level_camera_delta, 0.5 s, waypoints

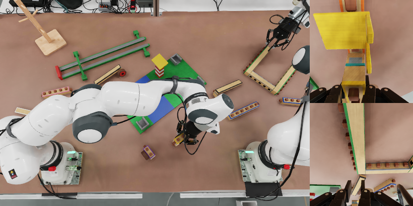R 654 911 687, -48 70 -52, 73 -1 -69, 22. L 118 961 162, -43 86 -28, 55 0 -83, 32. Camera 1036, -1 94 35, 100 1 0

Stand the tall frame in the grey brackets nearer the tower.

R500500500500499500501 L500499500499499499518
